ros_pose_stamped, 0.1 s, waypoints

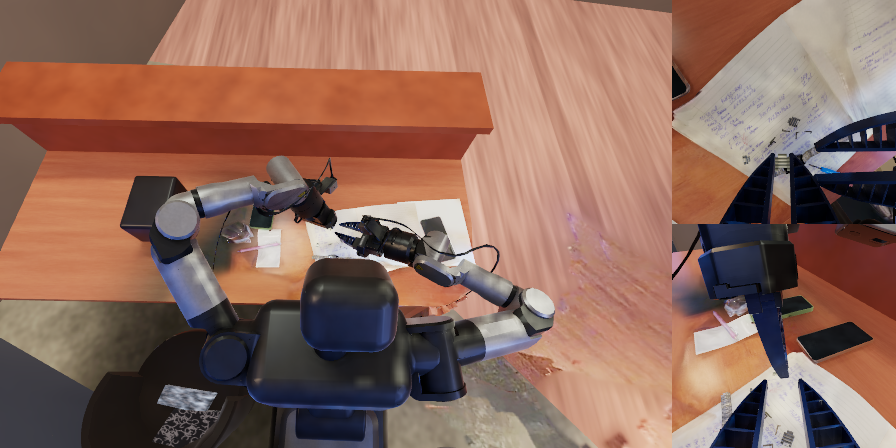R 351 -24 106, 39 85 -35, 91 -42 0, 27. L 365 15 101, -2 -37 -93, -40 -85 34, 12. Camera -33 -3 1025, 40 -1 -91, 2 -100 1
right_pose: {position: {x: 0.3513, y: -0.0245, z: 0.1064}, orientation: {x: -0.691, y: -0.441, z: -0.481, w: 0.310}}
right_gripper: {position: 0.0271}
left_pose: {position: {x: 0.3654, y: 0.0150, z: 0.1010}, orientation: {x: 0.962, y: -0.201, z: 0.027, w: 0.184}}
left_gripper: {position: 0.0125}

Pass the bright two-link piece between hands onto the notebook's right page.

right_pose: {position: {x: 0.3591, y: 0.0019, z: 0.0943}, orientation: {x: -0.691, y: -0.442, z: -0.481, w: 0.310}}
right_gripper: {position: 0.0267}
left_pose: {position: {x: 0.3653, y: 0.0150, z: 0.1018}, orientation: {x: 0.962, y: -0.202, z: 0.028, w: 0.183}}
left_gripper: {position: 0.0000}
